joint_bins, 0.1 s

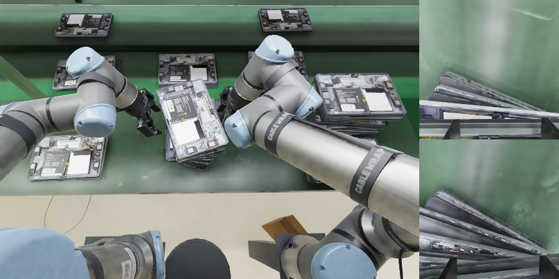R joints -55 -96 -120 -46 109 112, 432 -61 129, -8 33 -94, -97 -24 0, 88. L joints -79 -89 -127 -56 70 -85, 438 161 121, 4 -34 -94, 99 11 0, 88. Camera 78 -2 771, 41 -2 -91, -1 -100 1

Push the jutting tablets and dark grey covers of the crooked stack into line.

128 127 125 133 127 133 255 128 128 128 128 128 128 255
